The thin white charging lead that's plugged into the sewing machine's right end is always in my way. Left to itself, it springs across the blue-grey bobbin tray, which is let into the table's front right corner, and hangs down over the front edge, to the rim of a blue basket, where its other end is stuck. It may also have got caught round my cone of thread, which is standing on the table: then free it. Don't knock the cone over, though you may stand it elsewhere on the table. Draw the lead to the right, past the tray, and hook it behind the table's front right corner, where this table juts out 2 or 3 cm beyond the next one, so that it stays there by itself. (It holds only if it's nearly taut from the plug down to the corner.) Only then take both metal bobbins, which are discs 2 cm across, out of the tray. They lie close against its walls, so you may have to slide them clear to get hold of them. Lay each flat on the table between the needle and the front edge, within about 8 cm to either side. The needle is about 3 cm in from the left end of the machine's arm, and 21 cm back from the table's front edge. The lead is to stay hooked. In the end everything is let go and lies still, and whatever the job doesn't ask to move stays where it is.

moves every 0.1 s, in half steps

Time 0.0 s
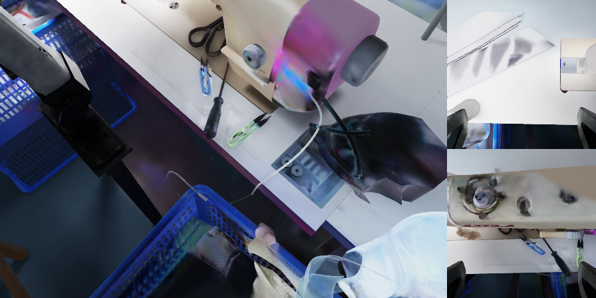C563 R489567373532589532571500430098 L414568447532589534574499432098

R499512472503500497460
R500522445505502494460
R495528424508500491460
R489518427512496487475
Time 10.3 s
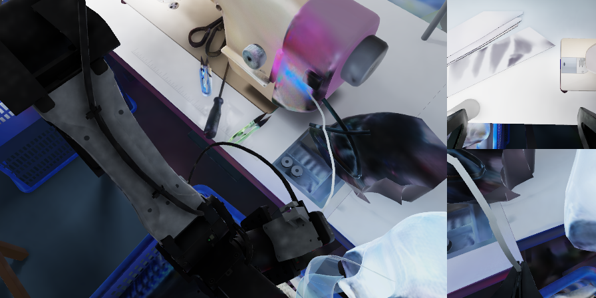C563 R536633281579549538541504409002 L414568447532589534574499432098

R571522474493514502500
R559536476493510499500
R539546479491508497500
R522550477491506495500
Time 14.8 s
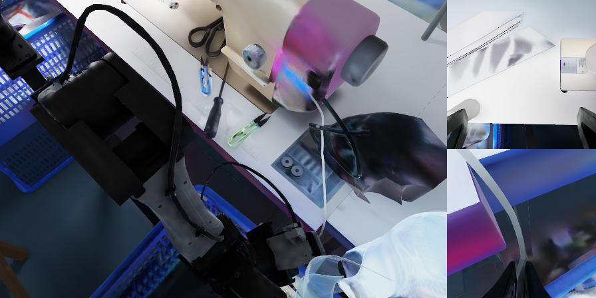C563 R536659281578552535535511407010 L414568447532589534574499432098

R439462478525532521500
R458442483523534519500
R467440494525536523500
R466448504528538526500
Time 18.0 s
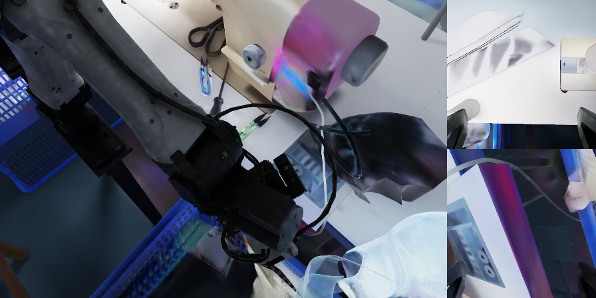C563 R521638295546585525423552463097 L414568447532589534574499432098

R501494496
R500494497
R501494499
R501496499
R501494499
R501494499
R501496499
R501496499
R501496499
R501496499
R501496499
hold
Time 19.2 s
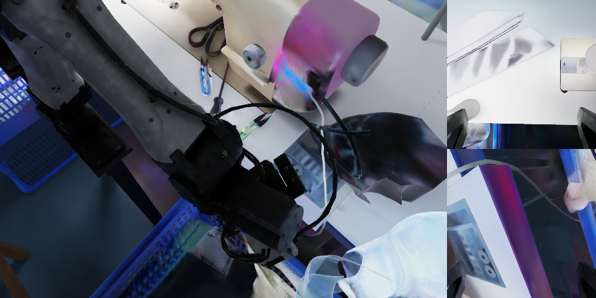C563 R521638295546585524423552463097 L414568447532589534574499432098

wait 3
R505510521
R510522539
R513534556499498499500
R510544565
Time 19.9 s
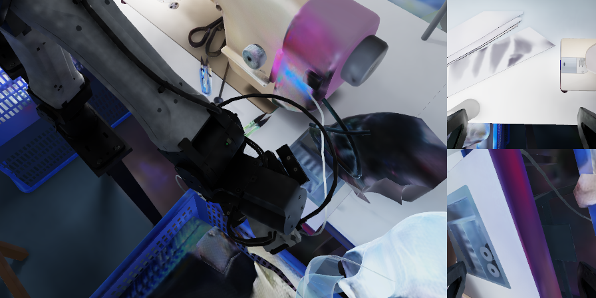C563 R523640301546585526424553462097 L414568447532589534574499432098

R507538539
R506528514
R503524497
R499528499
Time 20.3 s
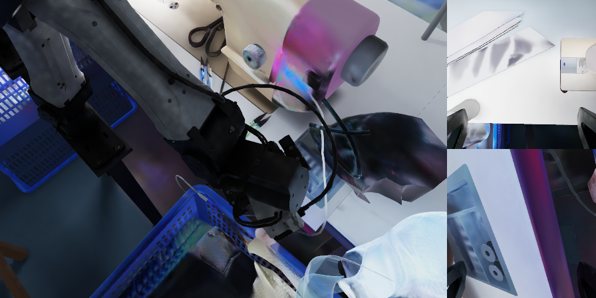C563 R525642305548584525425554461097 L414568447532589534574499432098

R492540500
R487548502500502506500
R487556502502502507500
R486562503500502508500
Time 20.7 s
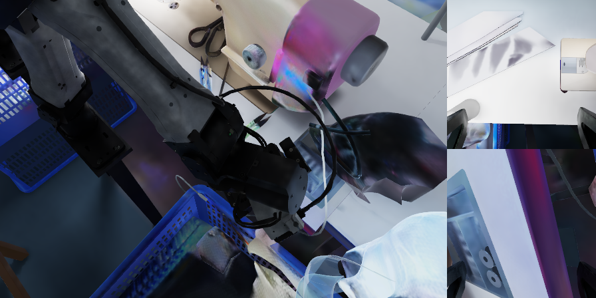C563 R525643304549584524426555461097 L414568447532589534574499432098

R486564503500500508500
R485564505502500507500
R486554503502500507500
R485544505502502507500
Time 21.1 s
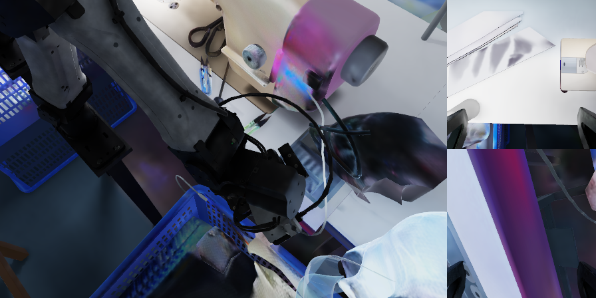C563 R525648304549584524425554461097 L414568447532589534574499432098

R490536496502500507500
R490534488502500507500
R492534479502500507500
R492534473502500507500
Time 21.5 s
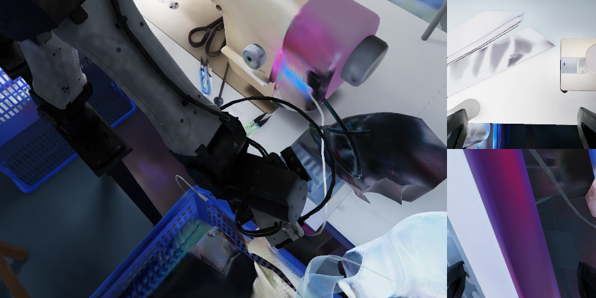C563 R526648302550584523426555462097 L414568447532589534574499432098

R488514483503498508500
R484496496503498508500
R485480508503496508500
R487466507502496507500
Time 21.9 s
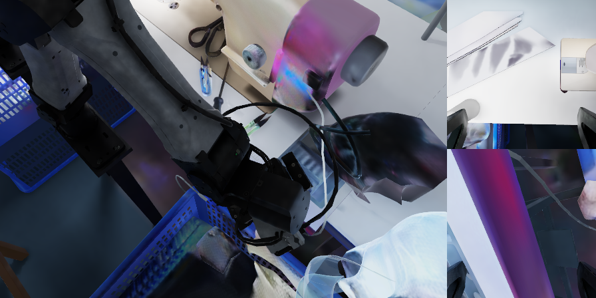C563 R526646300548585524424553463097 L414568447532589534574499432098

R499432516
R508410524
R502436524480462495495
R494474521461426488495
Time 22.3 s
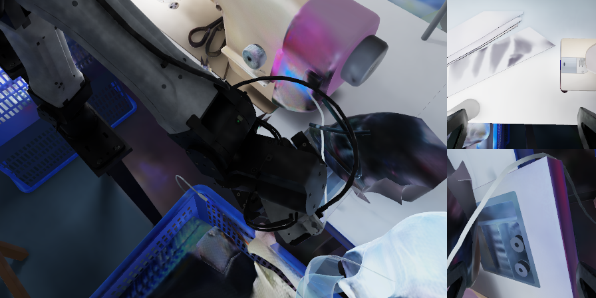C563 R529632301551583523430555454094 L414568447532589534574499432098

R482512513443398485492
R480524509433382481492
R487522505429374474492
R490520505426370471492
